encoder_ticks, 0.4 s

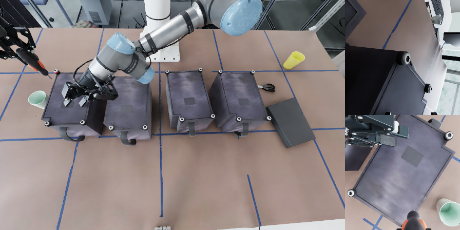R joints 62 -84 133 -116 131 4, 399 -447 307, -3 2 -100, 52 -85 -4, 34. L joints -23 -170 -35 -163 -89 -117, 517 -335 192, 38 -73 -57, 37 -44 82, 55. Camera 807 9 705, -40 7 -91, 6 100 5
2759,1098,3564,726,3533,2092,34,1782,117,1652,190,1030,716,55

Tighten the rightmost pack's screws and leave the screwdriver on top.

2698,966,3640,817,3506,1902,10,1783,120,1650,194,1028,715,56
